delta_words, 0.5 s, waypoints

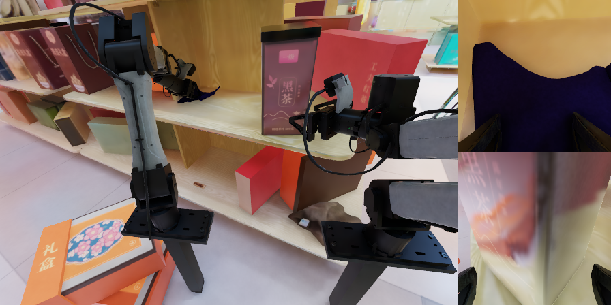R 182 253 485, -58 16 80, 81 1 59, 98. L -183 296 842, 42 63 65, 84 0 -54, 60. Camera 319, -6 59 80, 100 9 0

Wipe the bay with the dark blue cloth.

R right 0 tipaway 0 L left 42 down 15 near 66 tipnear 2 cw 1 tipleft 2 open 1
